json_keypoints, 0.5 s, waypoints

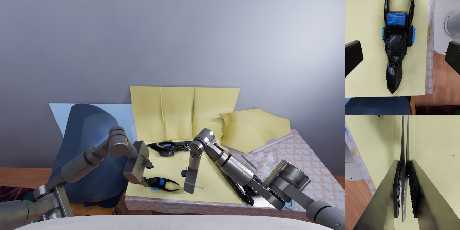R 414 -89 50, 0 0 -100, 95 -31 0, 8. L 424 127 123, -3 -27 -96, -99 10 0, 94. Base. Camera 57 0 841, 76 1 -65, 0 -100 -1
{"right": {"points": [414.1, -89.6, 170.2, 400.9, -85.2, 50.2, 427.3, -93.7, 50.2]}, "left": {"points": [427.3, 159.0, 238.9, 367.6, 132.4, 123.3, 480.8, 121.0, 123.5]}, "base": [0.0, 0.0, 0.000]}

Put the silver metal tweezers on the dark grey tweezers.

{"right": {"points": [516.2, -183.1, 206.4, 518.7, -173.2, 86.4, 534.2, -185.8, 87.3]}, "left": {"points": [427.3, 159.2, 238.9, 367.6, 132.3, 123.4, 480.8, 120.9, 123.5]}}
